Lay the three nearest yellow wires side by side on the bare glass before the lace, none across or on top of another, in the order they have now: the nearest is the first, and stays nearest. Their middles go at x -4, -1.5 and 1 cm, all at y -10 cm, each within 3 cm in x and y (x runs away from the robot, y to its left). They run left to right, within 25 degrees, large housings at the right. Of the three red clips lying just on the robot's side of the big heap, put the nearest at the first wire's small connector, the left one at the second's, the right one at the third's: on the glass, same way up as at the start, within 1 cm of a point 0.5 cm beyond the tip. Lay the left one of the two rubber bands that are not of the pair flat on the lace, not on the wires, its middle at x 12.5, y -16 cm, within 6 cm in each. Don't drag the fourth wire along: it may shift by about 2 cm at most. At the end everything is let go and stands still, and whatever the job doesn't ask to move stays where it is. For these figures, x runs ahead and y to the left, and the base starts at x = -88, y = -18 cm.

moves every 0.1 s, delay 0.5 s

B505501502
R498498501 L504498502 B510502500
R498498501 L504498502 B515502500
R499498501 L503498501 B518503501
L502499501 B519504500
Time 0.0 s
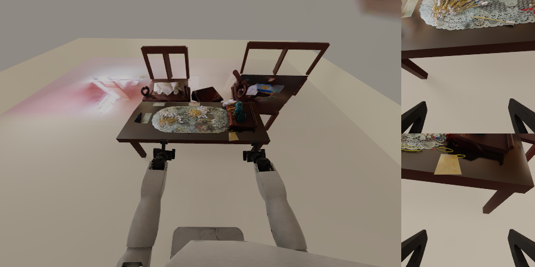C551 R589683358512561579599483498089e580651208 L441681361492562578599513500089e450651210 E500551

B519505500
B519505500
B520505500
B520505500
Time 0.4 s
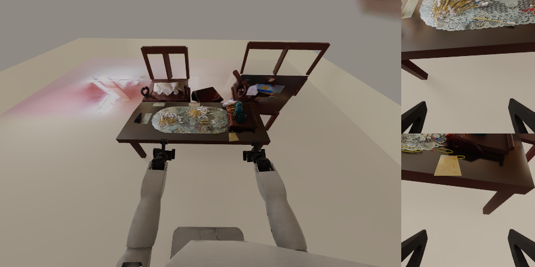C551 R585686360511561579599483499089e576654209 L437684361491562578599513501089e446654211 E500551

B520505500
B520505500
B519505500
B519505500
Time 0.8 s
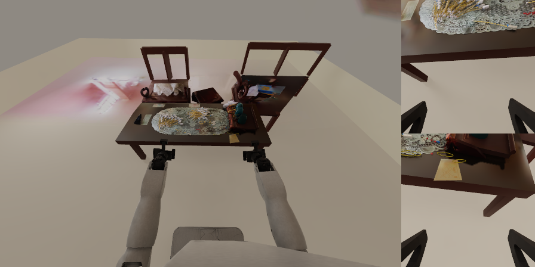C552 R588688358511561579599483499089e579655207 L440686359491562578599513501089e450655209 E500551

B519504500
B520504500
B520504500
B520505501
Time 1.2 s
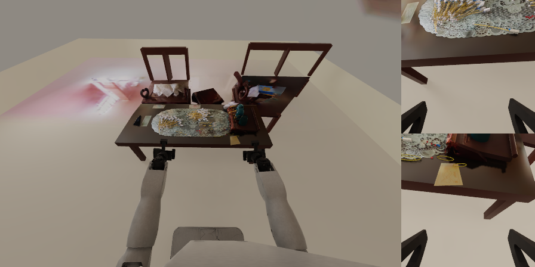C551 R591686364512561579599483498089e582654213 L443684366492562578599513500089e452654216 E500551

B520505500
B519505500
B519505500
B519505500
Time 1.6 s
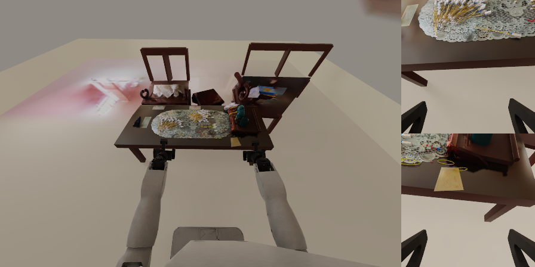C551 R591686362511561579599483500089e583653211 L443684362491562578599513501089e454654212 E500551

B519505500
B520505500
B520505500
B520505500
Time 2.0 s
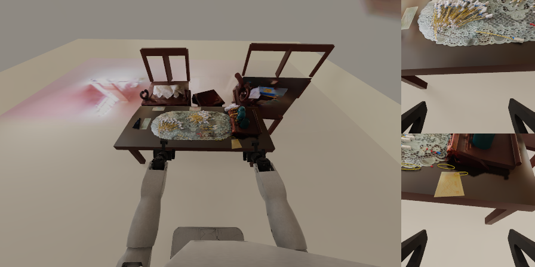C551 R589685362511561579599483499089e581653211 L441683363491562578599513501089e451653213 E500551

B520505500
B520505500
B519505500
B519505500
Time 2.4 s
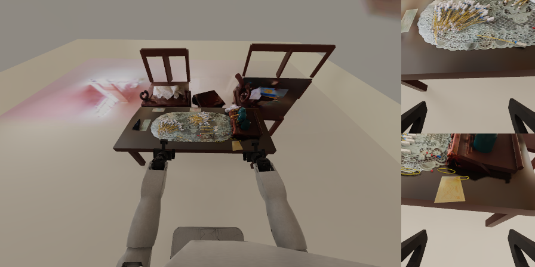C551 R588686362510561579599483500089e581654210 L440684361490562578599513502089e451654211 E500551

B519504500
B519504500
B520504500
B520505500
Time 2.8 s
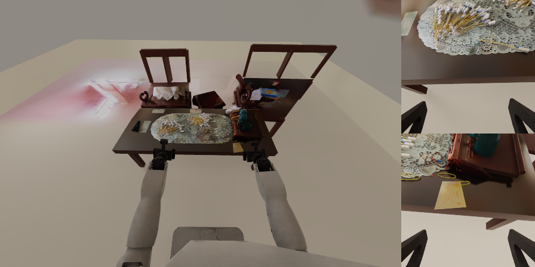C551 R585686361511561579599483500089e578654210 L438684361491562578599513501089e448654211 E500551

B520505500
B520505500
B520505500
B519505500
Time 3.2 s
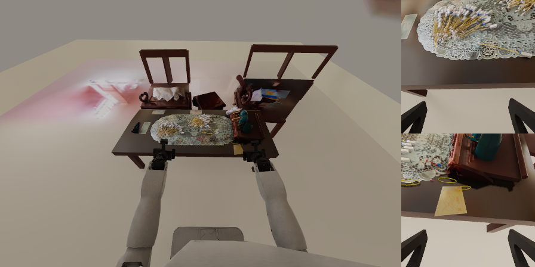C551 R588685363510561579599483501089e581652211 L440683361490562578599513502089e452652211 E500551

B519505500
B519505500
B519505500
B520505500
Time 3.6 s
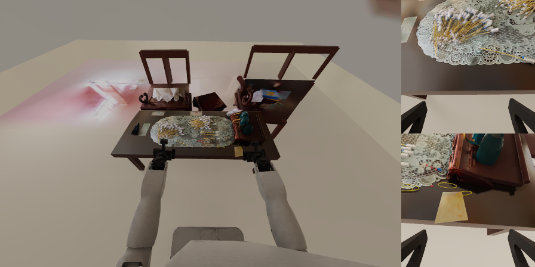C552 R590688358511561579599483499089e581656207 L442686359491562578599513501089e452656209 E500551

B520505500
B520505500
B520505500
B519504500
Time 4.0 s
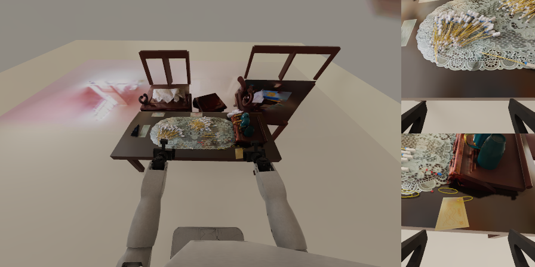C551 R590685360511561579599483500089e583653209 L442683360491562578599513502089e453653210 E500551

B519504500
B519504500
B520505500
B520505500
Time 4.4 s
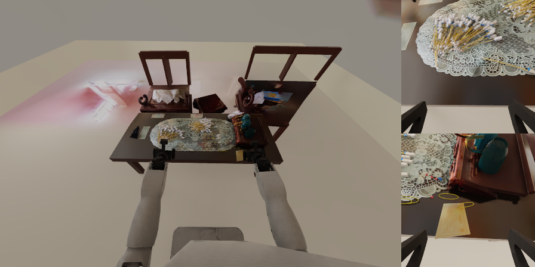C551 R586682362511561579599483500089e578650211 L438680362491562578599513501089e449650212 E500551

B520505500
B520505500
B519505500
B519505500
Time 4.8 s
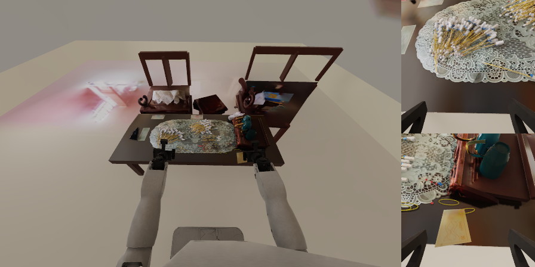C551 R582688361511561579599483499089e574655210 L434686361491562578599513501089e444655211 E500551

B519505500
B519505500
B520505500
B520505500
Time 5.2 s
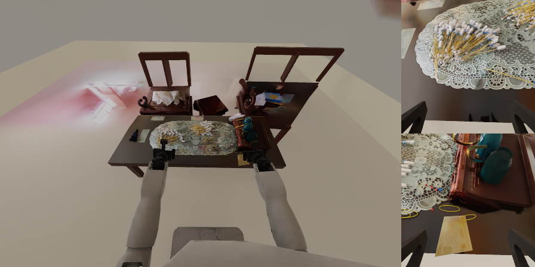C551 R591686357512561578599483498089e580653206 L443684360492562578599513500089e451653209 E500551

B520505500
B520505500
B520505500
B519504500
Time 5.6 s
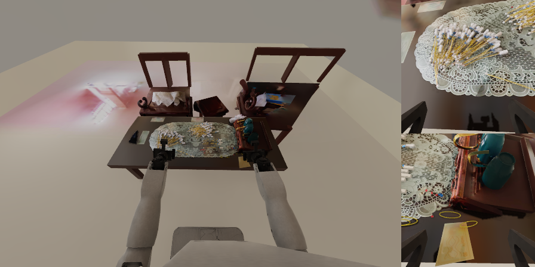C551 R587687360510561579599483500089e579654209 L439685360491562578599513502089e450654210 E500551

B519504500
B519505500
B519505500
B520505500
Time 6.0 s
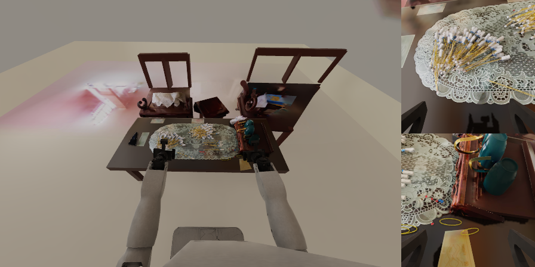C551 R590686360511561579599483499089e581654209 L442684362492562578599513500089e451654212 E500551

B520505500
B520505500
B520505500
B519505500
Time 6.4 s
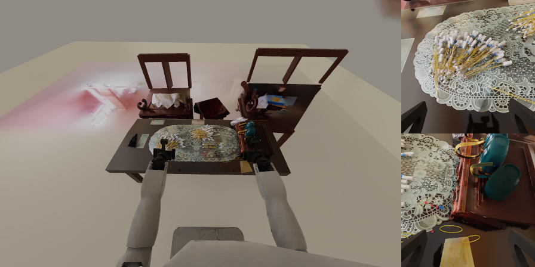C551 R589686359512561579599483499089e579653208 L441684361492562578599513500089e450654210 E500551

B519505500
B519505500
B520505500
B520504500
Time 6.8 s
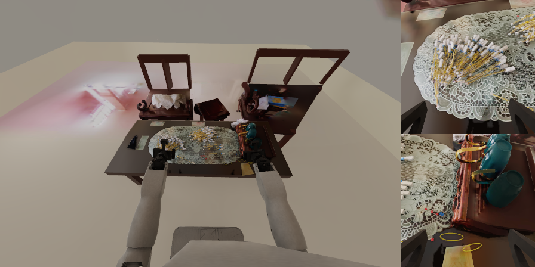C550 R587684362511561579599483499089e578651211 L439682363491562578599513501089e449651213 E500551

B520504500
B520504500
B519505500
B519505500
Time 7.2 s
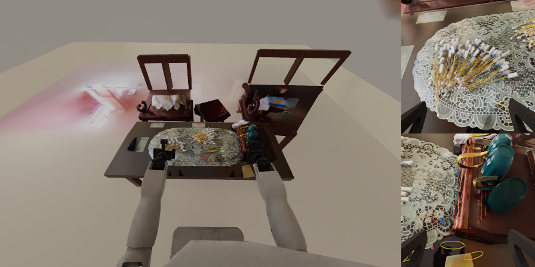C551 R588684363511561579599483499089e579652211 L440682364491562578599513501089e449652214 E500551

B519505500
B519505500
B520505500
B520505500
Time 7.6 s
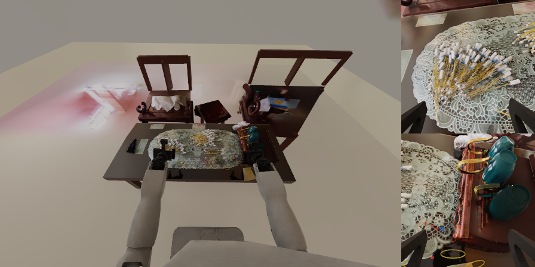C551 R590684355512561579599483499089e580651204 L442682357492562578599513500089e451652206 E500551

B520505500
B520505500
B520505500
B519505500
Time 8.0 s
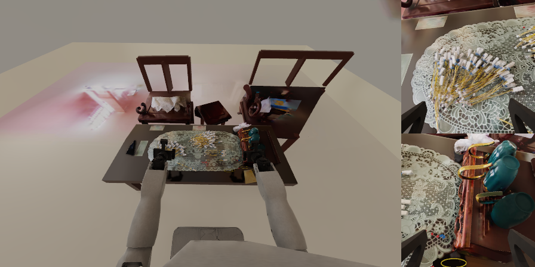C551 R587688357512561578599483498089e577656206 L439686359492562578599513500089e448656209 E500551

B519505500
B519505500
B519504500
B520504500
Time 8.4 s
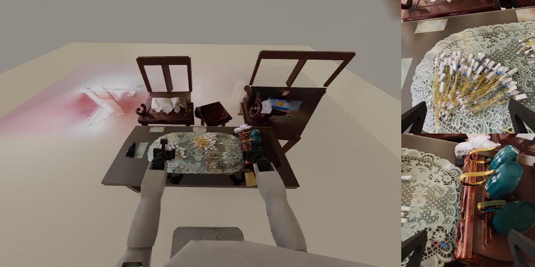C551 R588686360512561579599483499089e578654209 L440684362492562578599513500089e449654212 E500551

B520504500
B520505500
B520505500
B520505500
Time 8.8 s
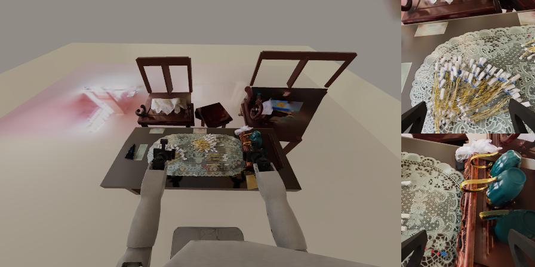C551 R587686360510561579599483500089e581654209 L439685360490562578599513502089e451654209 E500551

B519505500
B519505500
B519505500
B519505500
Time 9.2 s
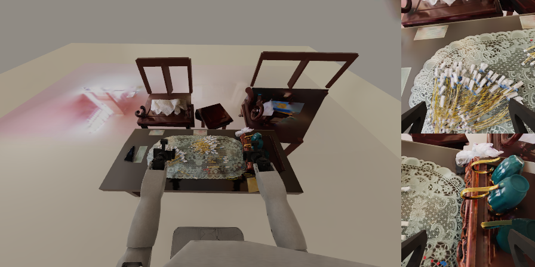C551 R589687358511561579599483499089e581654207 L441685359491562578599513501089e451655209 E500551

B520505501
B520505500
B520505500
B520505500
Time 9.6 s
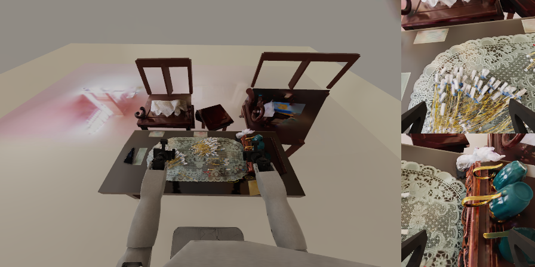C551 R586690359511561579599483499089e578657208 L438688360491562578599513501089e448657210 E500551

B520505500
B515504500
B510503500
B505502500
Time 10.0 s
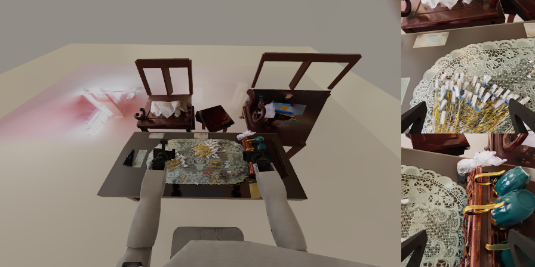C551 R589687359511561579599483499089e580655208 L441685360491562578599513501089e451655209 E500551

hold
hold
hold
L505500493497506502500
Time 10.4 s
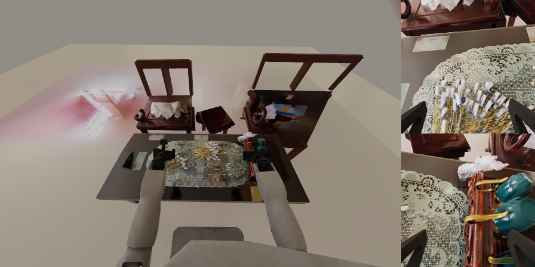C551 R589683361511561579599483499089e580651210 L441681363491562578599513501089e451651212 E500551

L511501486493511505500
L512500482491515507500
L508501480491515509500
L507500480491515509500
L508500481491516509500
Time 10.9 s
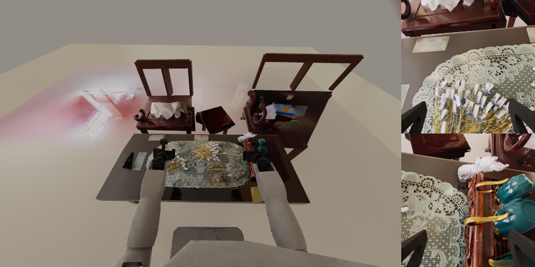C551 R588685362510561579599483500089e581652210 L441683361492562578599513501089e450652211 E500551

L510499481491516508460
L508499482491516508460
L508497484492516508460
L508495486493516509465
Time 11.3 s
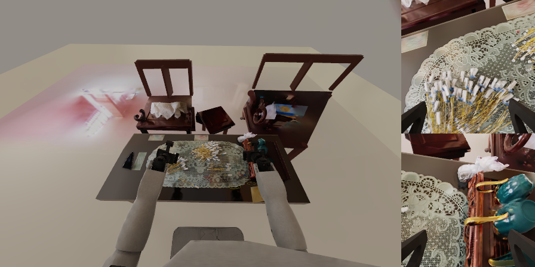C551 R588685362510561579599483500089e581652210 L448684354502571570596519478089e438650209 E500551

L509497484492514509481e534513496
L520501479489516508495e528511499
L529503473487519507500e508503505
L523502474488519508500
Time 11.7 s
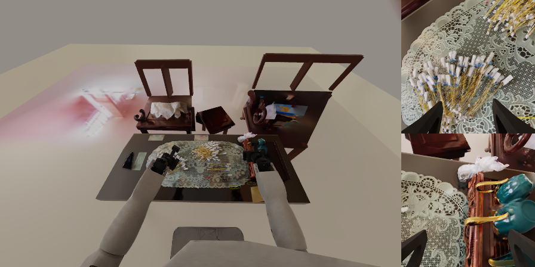C551 R588685362510561579599483500089e581652210 L455686345510581558587521456054e423646209 E500551

L513499481491517508500
L505494488492516509500e477490520
L503494490493515509500e485492519
L513496487493515507500
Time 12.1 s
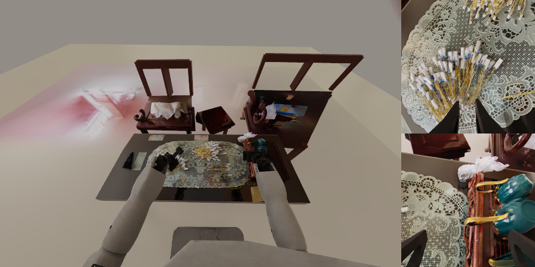C551 R588685362510561579599483500089e581652210 L460685339512589545571524434018e424646211 E500551

L518499481491516506500
L511498485492516508500e493494519
L500496497497509505500e504501508
L504496499498507503500
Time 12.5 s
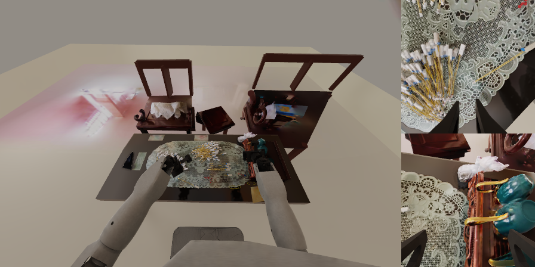C551 R588685362510561579599483500089e581652210 L467686329511596526549518415018e417643216 E500551

L511500489494509503500
L510501487494510505500
L502498498498505503500e503501506
L499497502499503502500e505502503
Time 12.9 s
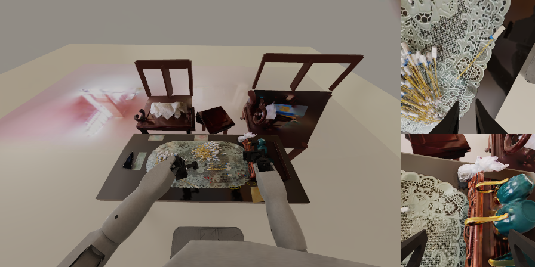C551 R588685362510561579599483500089e581652210 L473687322506599512528509404018e413640223 E500551

L501499498498503502500
L507502492497504502500
L505501495498504502500
L503500497498504502500
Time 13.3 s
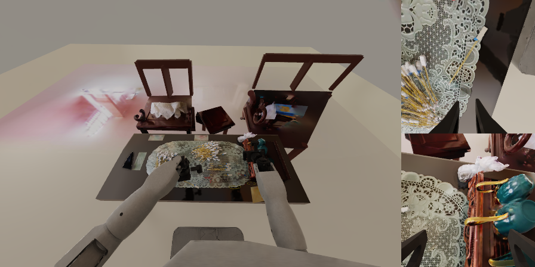C551 R588685362510561579599483500089e581652210 L478687317504600504516503401018e413640227 E500551

L503499497498503502500
L500498500
hold
hold
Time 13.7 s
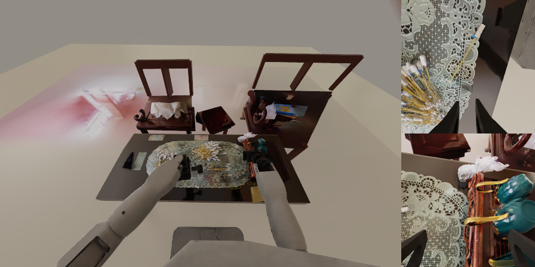C551 R588685362510561579599483500089e581652210 L479686316501600501512501401018e414640229 E500551

hold
hold
L498508501
L498515502
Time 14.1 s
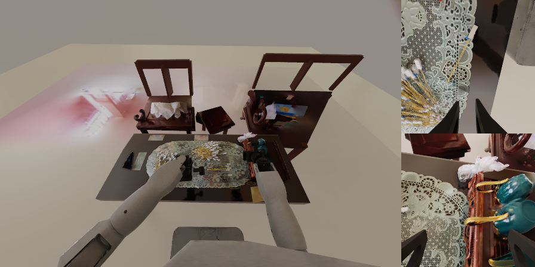C551 R588685362510561579599483500089e581652210 L480686315500600499508499400018e414640230 E500551

L499525502500507500500
L500531501499513499500
L500534500499516499500
L499535499499516500500
L499534500499516500500
L499533502499516500500e496496510
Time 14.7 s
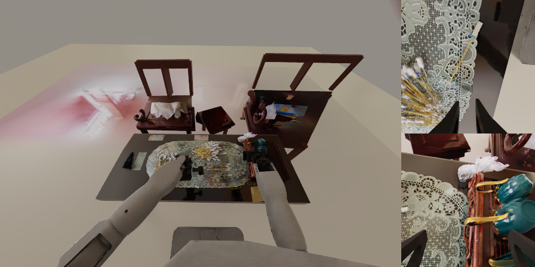C551 R588685362510561579599483500089e581652210 L479689317498600501506501400018e414640230 E500551

L500520501499509500500e495495510
L497514505500508500500
L496514509501509500500
L497518506500509500500
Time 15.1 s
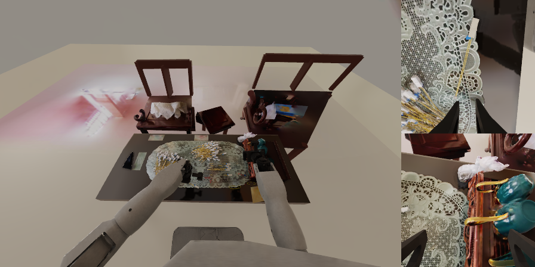C551 R588685362510561579599483500089e581652210 L478703317499600501483500401018e415641229 E500551

L500513501500505500500
L501509502
L503510501
L504511500
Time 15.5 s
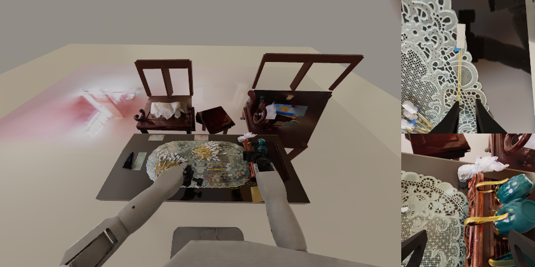C551 R588685362510561579599483500089e581652210 L479712317499600499467499406018e415640231 E500551

L503509500
L503508500
L502506501
L502506500
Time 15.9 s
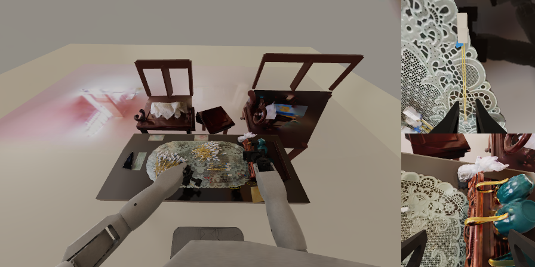C551 R588685362510561579599483500089e581652210 L478717319499600500462500408018e415640233 E500551

L503507501
L503505500
L503503500
L502501500
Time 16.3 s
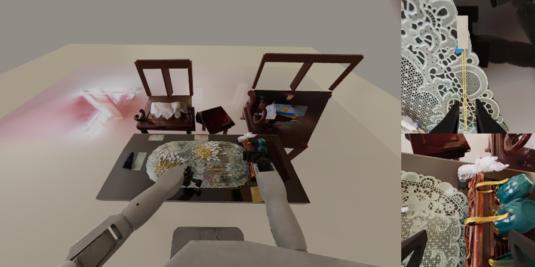C551 R588685362510561579599483500089e581652210 L478720319499600500462500408018e417640233 E500551

hold
hold
hold
L502504501
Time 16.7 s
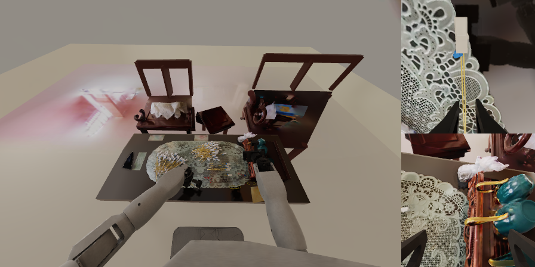C551 R588685362510561579599483500089e581652210 L479722319499600500462499408018e418641233 E500551

L502509501
L502510500
L502509500
L501506500
L501504500
L501501500500500500483
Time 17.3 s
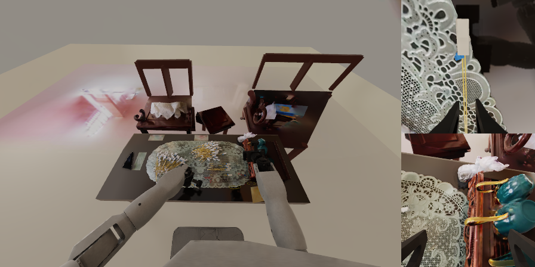C551 R588685362510561579599483500089e581652210 L479724319499600500462500408018e418641233 E500551

L501501500500500500482
L500501500500500500494
hold
hold
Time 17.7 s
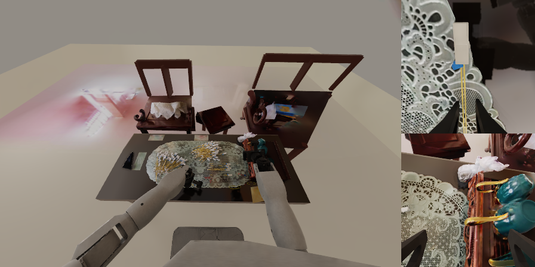C551 R588685362510561579599483500089e581652210 L480727319499600499462499408018e420642233 E500551

hold
L499496497
L498491494
L502483490
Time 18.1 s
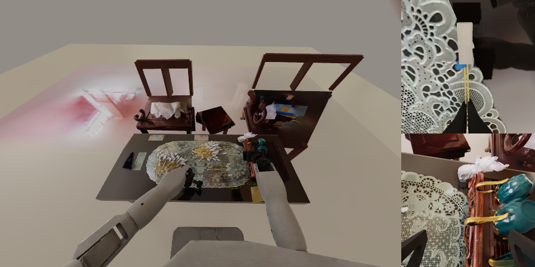C551 R588685362510561579599483500089e581652210 L480727319499600499462499408002e420642233 E500551

L505478488
L504486491
L501494496
L498498499
L498499499
L498499499
hold
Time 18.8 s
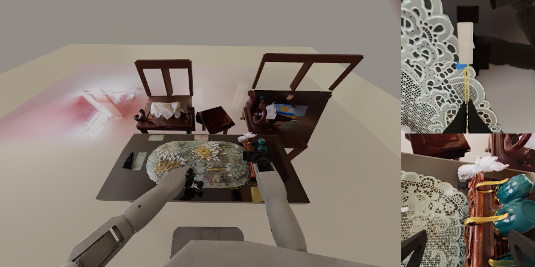C551 R588685362510561579599483500089e581652210 L482721316500600500461500408002e418641232 E500551

hold
hold
hold
hold
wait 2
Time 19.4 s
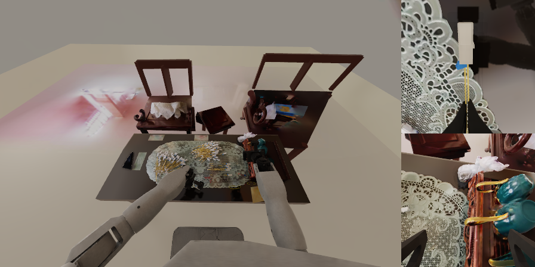C551 R588685362510561579599483500089e581652210 L482720316500600500461500408002e417641231 E500551

L512500495500499500499
L524500490500498500499
L536499485499495499499
L543498482499492498499
L538498485500492499499
L535499485500492499499
L536499485500491499499
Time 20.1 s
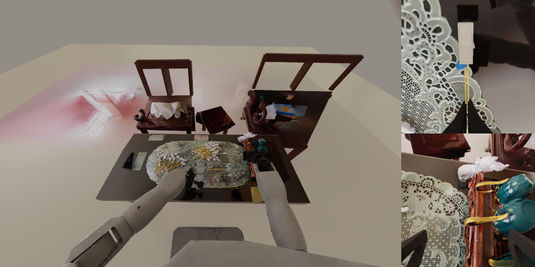C551 R588685362510561579599483500089e581652210 L481720316498600500462500407002e417641231 E500551

L536499485500491499499
L538499484500492499499
L539498484499491499499
L537498485499491499499
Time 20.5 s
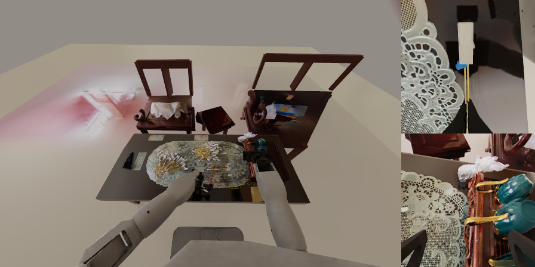C551 R588685362510561579599483500089e581652210 L496719309499600500473500404002e426645229 E500551

L535501487500493499499e535509483
L529504487500495499499e535509479
L527506483499495498499
L523505485498497499499
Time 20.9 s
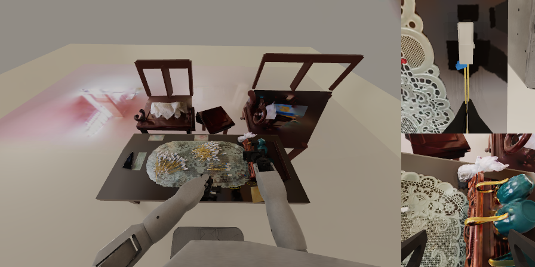C551 R588685362510561579599483500089e581652210 L509719303498600500486500401002e435648226 E500551

L511503494e522503486
L504507499e522503482
L505508500
L508511491
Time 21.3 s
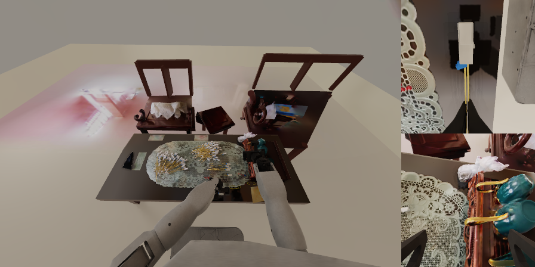C551 R588685362510561579599483500089e581652210 L521719299499600501496501400002e447651221 E500551

L505511493e516501486
L503509497e518501485
L506507496
L508507493
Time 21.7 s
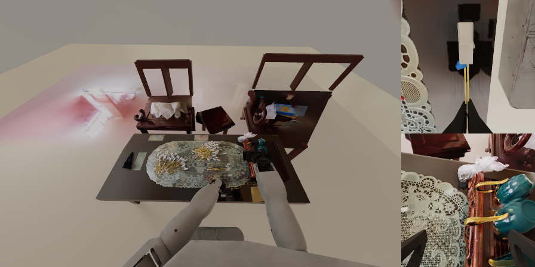C551 R588685362510561579599483500089e581652210 L524721298498600501499501400002e454653215 E500551

L503507497
L501504499e507500494
Le507500495
L503501499
